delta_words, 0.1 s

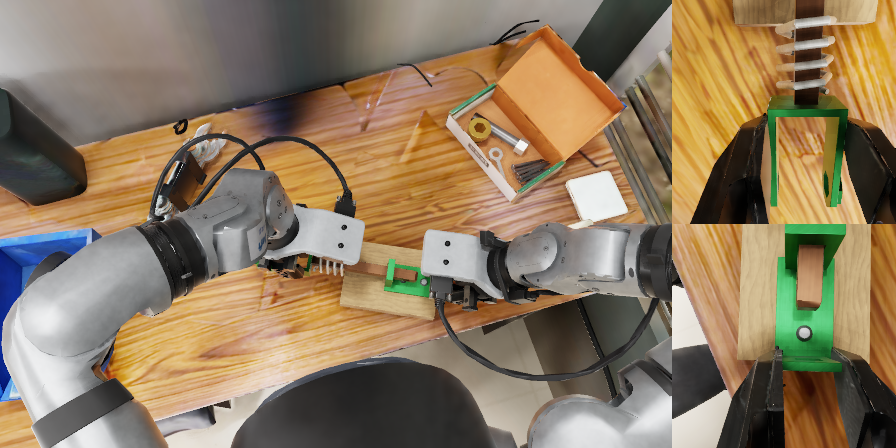R 126 655 144, -49 87 6, 14 1 99, 26. L -43 645 172, 21 98 -4, -18 0 -98, 38. Camera 698, 0 95 31, 100 0 0

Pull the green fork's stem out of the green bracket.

R right 10 down 3 cw 1 tipright 1 close 26 L left 16 down 2 away 3 ccw 1 tipleft 1 close 38
